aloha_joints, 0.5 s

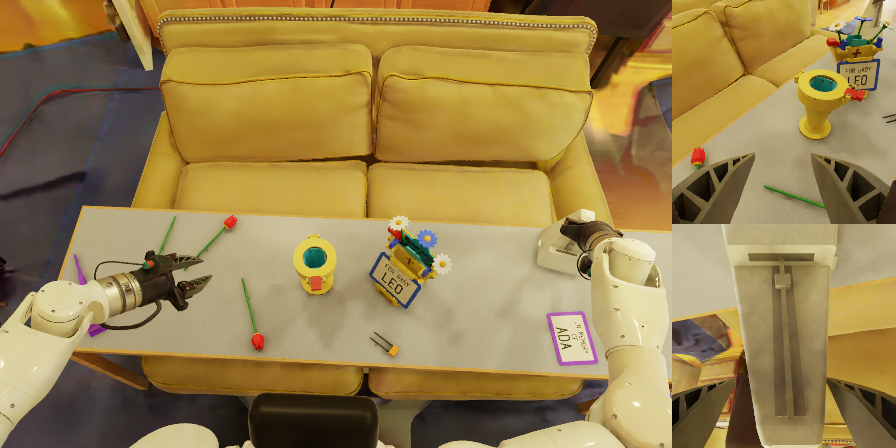R joints -7 -16 -8 -58 -85 -31 -2, 590 -619 381, 68 -18 -71, 26 97 0, 65. L joints 53 23 -33 -113 -76 2 -42, 397 279 468, 52 -63 -58, -78 -63 0, 43. Camera 12 -34 1450, 46 2 -89, 4 -100 -1
[0.920, 0.396, -0.575, -1.968, -1.329, 0.032, -0.726, 0.51, -0.128, -0.287, -0.134, -1.020, -1.491, -0.547, -0.039, 0.77]

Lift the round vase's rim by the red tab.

[0.953, 0.301, -0.516, -1.946, -1.631, 0.178, -0.725, 0.52, -0.026, -0.166, -0.087, -1.191, -1.501, -0.681, 0.037, 0.78]
